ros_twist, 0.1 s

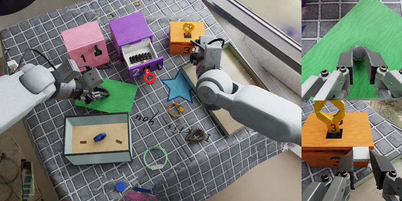R 679 -208 84, 81 -16 -56, -19 -98 0, 24. L 569 140 51, 19 -56 -81, -94 -33 0, 18. Camera 109 68 987, 40 -7 -92, -17 -99 0

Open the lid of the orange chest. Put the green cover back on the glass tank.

right_twist: {linear: {x: 0.000, y: 0.000, z: -0.003}, angular: {x: 0.00, y: 0.00, z: 0.00}}
right_gripper: {position: 0.019}
left_twist: {linear: {x: 0.000, y: 0.000, z: 0.000}, angular: {x: 0.00, y: 0.00, z: 0.00}}
left_gripper: {position: 0.005}
